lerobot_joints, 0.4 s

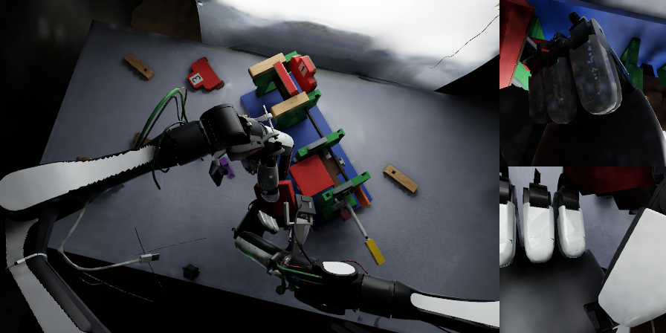R joints -27 -69 27 -50 -23 -117, 317 25 146, 69 -19 -70, 22 -86 46, 74, tips 41 122 73, 45 21 81, 26 78 11, 41 75 -2, 54 74 -18. L joints 4 -69 62 4 53 9, 335 34 157, -58 -73 -36, 68 -19 -71, 17, tips 40 -93 74, 40 -49 76, 23 -72 15, 36 -75 1, 52 -72 -12. Camera 174 47 985, 24 6 -97, 25 -97 0
{"right_j1.pos": -26.6, "right_j2.pos": -68.8, "right_j3.pos": 27.0, "right_j4.pos": -50.3, "right_j5.pos": -23.3, "right_j6.pos": -117.0, "right_grip.pos": 79, "right_thumb_x.pos": 40.6, "right_thumb_y.pos": 122.1, "right_thumb_z.pos": 73.4, "right_index_x.pos": 45.5, "right_index_y.pos": 20.8, "right_index_z.pos": 80.6, "right_middle_x.pos": 25.6, "right_middle_y.pos": 77.5, "right_middle_z.pos": 10.6, "right_ring_x.pos": 41.0, "right_ring_y.pos": 74.8, "right_ring_z.pos": -2.4, "right_little_x.pos": 54.0, "right_little_y.pos": 73.6, "right_little_z.pos": -18.2, "left_j1.pos": 4.4, "left_j2.pos": -68.8, "left_j3.pos": 61.9, "left_j4.pos": 3.8, "left_j5.pos": 53.0, "left_j6.pos": 9.4, "left_grip.pos": 18, "left_thumb_x.pos": 39.8, "left_thumb_y.pos": -92.8, "left_thumb_z.pos": 73.9, "left_index_x.pos": 39.6, "left_index_y.pos": -48.6, "left_index_z.pos": 76.1, "left_middle_x.pos": 23.4, "left_middle_y.pos": -72.4, "left_middle_z.pos": 14.5, "left_ring_x.pos": 36.4, "left_ring_y.pos": -74.7, "left_ring_z.pos": 0.7, "left_little_x.pos": 52.5, "left_little_y.pos": -72.3, "left_little_z.pos": -11.8}

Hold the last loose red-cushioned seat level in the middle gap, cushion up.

{"right_j1.pos": -26.6, "right_j2.pos": -68.8, "right_j3.pos": 27.0, "right_j4.pos": -50.2, "right_j5.pos": -23.3, "right_j6.pos": -117.1, "right_grip.pos": 100, "right_thumb_x.pos": 39.9, "right_thumb_y.pos": 125.4, "right_thumb_z.pos": 73.4, "right_index_x.pos": 44.7, "right_index_y.pos": 16.9, "right_index_z.pos": 80.7, "right_middle_x.pos": 25.6, "right_middle_y.pos": 77.5, "right_middle_z.pos": 10.5, "right_ring_x.pos": 41.0, "right_ring_y.pos": 74.8, "right_ring_z.pos": -2.4, "right_little_x.pos": 54.0, "right_little_y.pos": 73.6, "right_little_z.pos": -18.2, "left_j1.pos": 4.5, "left_j2.pos": -69.0, "left_j3.pos": 62.1, "left_j4.pos": 3.8, "left_j5.pos": 53.4, "left_j6.pos": 9.4, "left_grip.pos": 0, "left_thumb_x.pos": 39.8, "left_thumb_y.pos": -92.8, "left_thumb_z.pos": 73.9, "left_index_x.pos": 39.6, "left_index_y.pos": -48.6, "left_index_z.pos": 76.1, "left_middle_x.pos": 23.4, "left_middle_y.pos": -72.4, "left_middle_z.pos": 14.5, "left_ring_x.pos": 36.4, "left_ring_y.pos": -74.7, "left_ring_z.pos": 0.7, "left_little_x.pos": 52.5, "left_little_y.pos": -72.3, "left_little_z.pos": -11.8}
